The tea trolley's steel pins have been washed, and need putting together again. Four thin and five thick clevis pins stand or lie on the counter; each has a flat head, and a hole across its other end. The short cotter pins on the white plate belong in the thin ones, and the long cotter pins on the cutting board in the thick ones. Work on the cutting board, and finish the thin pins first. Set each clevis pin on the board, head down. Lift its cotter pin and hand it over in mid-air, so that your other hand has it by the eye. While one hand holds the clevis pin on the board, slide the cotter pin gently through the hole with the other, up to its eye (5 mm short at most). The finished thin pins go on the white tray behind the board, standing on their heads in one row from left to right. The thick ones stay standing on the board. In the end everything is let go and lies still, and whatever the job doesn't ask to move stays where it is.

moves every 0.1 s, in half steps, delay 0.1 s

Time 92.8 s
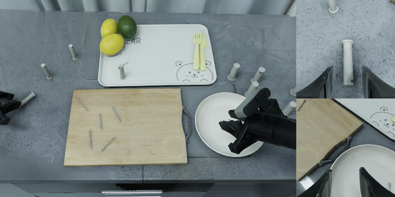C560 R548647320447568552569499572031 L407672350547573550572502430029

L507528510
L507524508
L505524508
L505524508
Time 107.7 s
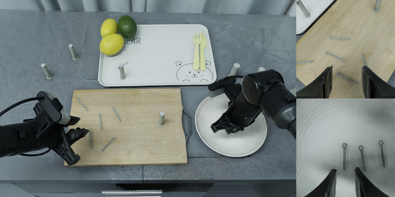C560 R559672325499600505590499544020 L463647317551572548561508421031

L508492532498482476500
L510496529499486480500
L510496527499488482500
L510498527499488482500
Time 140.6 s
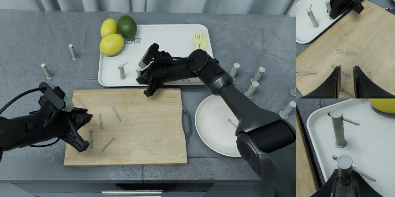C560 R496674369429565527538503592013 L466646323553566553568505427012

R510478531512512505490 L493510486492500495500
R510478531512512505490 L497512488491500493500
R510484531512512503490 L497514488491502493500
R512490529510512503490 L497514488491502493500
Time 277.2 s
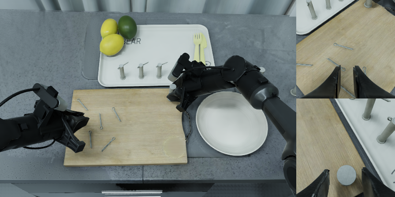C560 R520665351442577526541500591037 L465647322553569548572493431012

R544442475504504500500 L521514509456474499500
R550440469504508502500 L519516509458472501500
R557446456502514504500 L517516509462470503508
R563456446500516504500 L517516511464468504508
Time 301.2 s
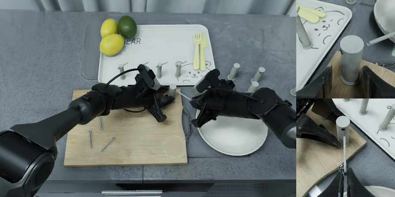C560 R533663341448572546565498576003 L519671352578552536542500409031

R496492500 L508500499
R498494500 L508500499
L508500499
L504500500
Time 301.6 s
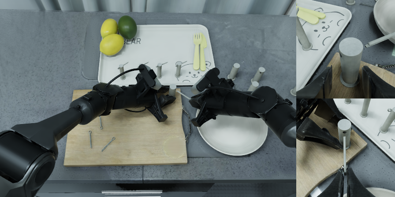C560 R532662341448572545564499577003 L520671352578552536542500409031

hold
hold
hold
L500502500500502500468
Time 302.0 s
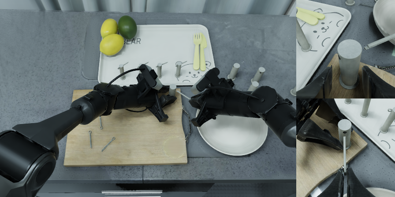C560 R532662341447572545564499577003 L520671352578552536541501409031

L500500500500502500468
L500500500500500500483
L500500500500500500482
L500502500500500500482
L500504500
L500506500
L500506500
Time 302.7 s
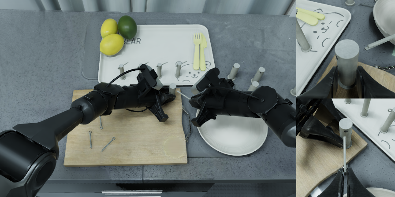C560 R532662341447572545564499577003 L520671352578552536541501409018

L500506498
L498506498
L498506498
L498506498
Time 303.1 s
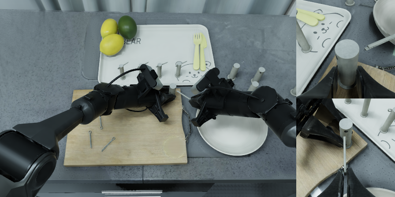C560 R532662341447572545564499577003 L520671352578551536541502409018

L498506498
L498506498
L498506498
L498506498
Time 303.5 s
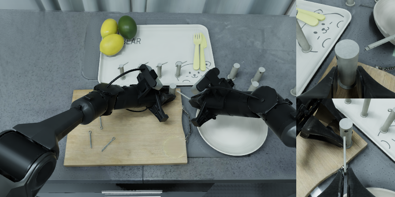C560 R532662341447572545564499577003 L520671352578551536541501409018

L500504498
L500504498
L500504498
L500504498
L498504498
L498504498
L500504498
L500504498
L500504500
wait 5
R498498504
R497496508
R497496508
R498502504
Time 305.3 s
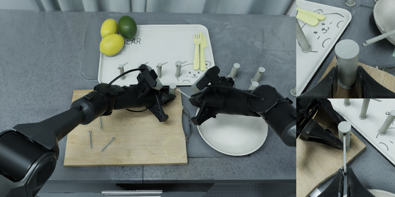C560 R532660342447571546564498576003 L520671352578551536542501409018

R498508500
R498510498
R498510498
R498510500
R500508500
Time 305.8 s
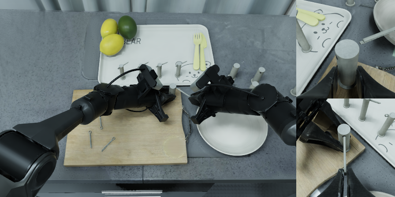C560 R532660342447571546564498577003 L520671352578551536541501409018

R500506500
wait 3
R498500500
R498500502
R496500502
R494500504
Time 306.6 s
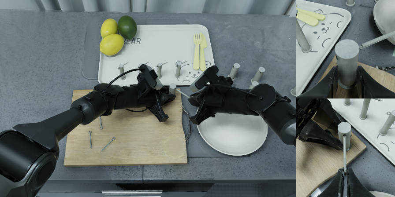C560 R532661342448572545564499577003 L520671352578551536541501409018

R496498504
R498498504
R498498504
R498496504
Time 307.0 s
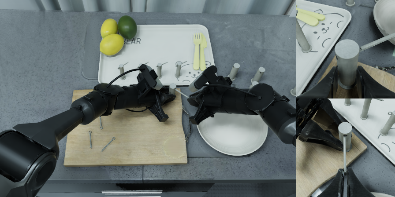C560 R531661342448572545564499577003 L520671352578551536541501409018

R498496504
R498496504
R498498502
hold
R500498502
R500498504
R500498504
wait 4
R504496500
R506496498
R504496496
R504498496
R504498496
R504496498
R504496498
R504498496
R504498496
R504498498
hold
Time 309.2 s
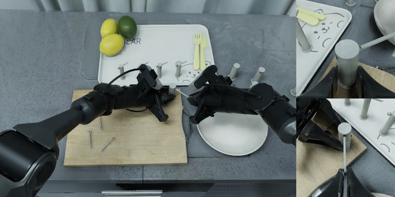C560 R531661342447572545564499577003 L520671353578551536542501409018

R502502496
R502502496
R502502496
R502504498
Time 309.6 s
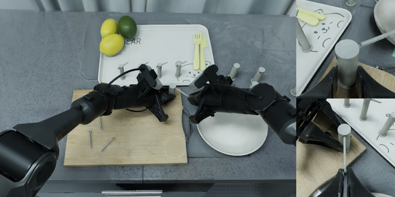C560 R531660342447572546565499576003 L520671353578551536542501409018

R502506498
R500504498
R500504498
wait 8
R496502502
R494502504
R494502504
R494502504
R494498502
R494498502
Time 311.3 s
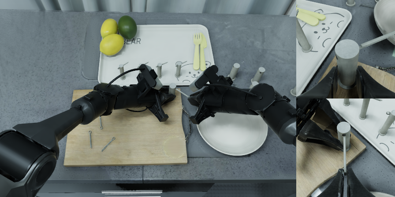C560 R532661342448572545564499576003 L520671353578551536542501409018

R494496502
R494498502
R494498504
R496496504
R498496504
R498496504
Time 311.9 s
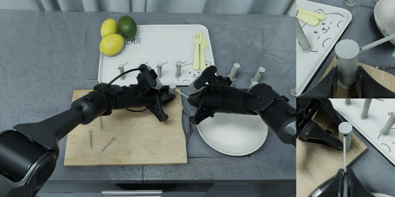C560 R531662342448572545564499577003 L520671353578551536542501409018

R498496502
R498496502
R498496502
R500496502
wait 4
R502498500
R506498498
R506498498
R504498498
R504498498
R504498498
R504498498
R504498498
R504500498
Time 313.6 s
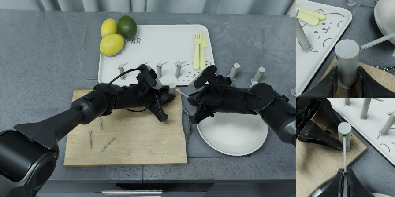C560 R531661342448572545564499577003 L520671353578551536542501409018

R504500496
R504504496
R502504496
R502504496
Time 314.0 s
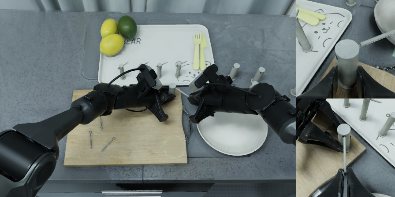C560 R531660342447572546565499576003 L520671353578551536542501409018

R502506496
R502506498
R500504498
hold
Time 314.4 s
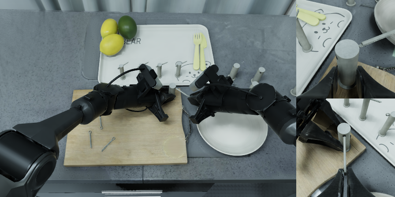C560 R531661342447572545564499576003 L520671353578551536542501409018

hold
R498502500
R496502502
R494502504
R494502504
R494502504
R494502504
R494502504
R496500504
R498498506
R498496504
R498496504
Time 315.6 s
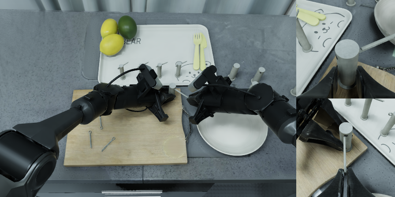C560 R531661342448572545564498577003 L520671353578551536542501409018

R498496504
R498498502
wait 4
R502498500
R506496498
R504498498
R504498498
R504498498
R504498498
R504498498
R504498498
R504498498
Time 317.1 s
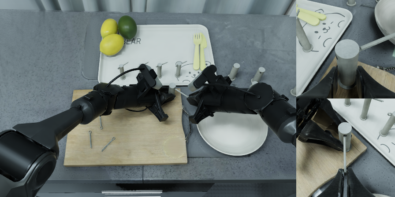C560 R531661342448572545564499577003 L520671353578551536542501409018

R502498498
R502500496
R502500496
R502502496
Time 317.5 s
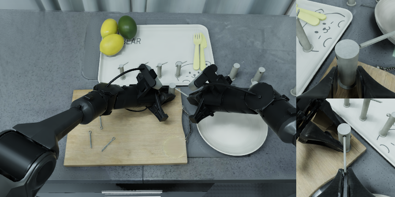C560 R531661343447572545565499576003 L520671353578551536542501409018

R502502498
R502504498
R502504498
R502504498
hold
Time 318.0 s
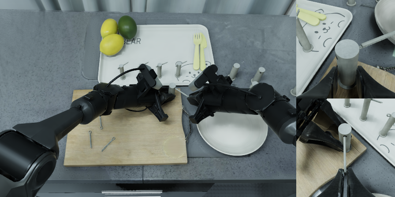C560 R531661342447572545564499576003 L520671353578551536542501409018

hold
hold
R502502500
R502504502
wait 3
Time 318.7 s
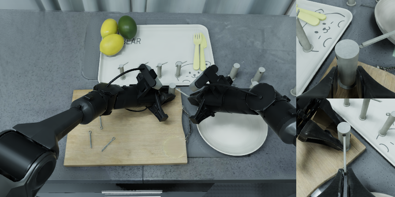C560 R532661342448572545564498577003 L520671353578551536542501409018

hold
R496502502
R494502504
R494502504
R494502504
R494502504
R494500504
R494498504
R496496504
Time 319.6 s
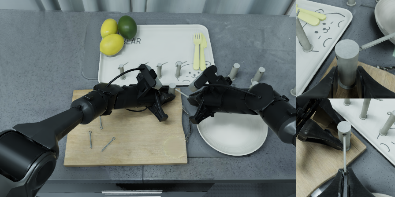C560 R531662342448572545564499577003 L520671353578551536542501409018

R498498502
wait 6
R500496502
R500496502
R500496500
R500494500
